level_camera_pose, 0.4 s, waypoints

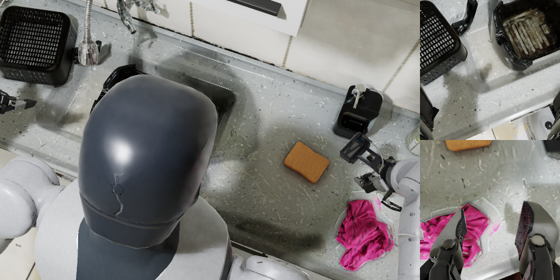R 384 1240 382, -24 90 35, 70 -9 71, 54. L -448 1095 553, 55 58 60, 72 2 -69, 121. Camera 1374, 0 94 35, 100 0 0
R596810345476590535570491571054 L388774388555558560572502431121

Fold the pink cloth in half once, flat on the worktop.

R598817342478595521557495582039
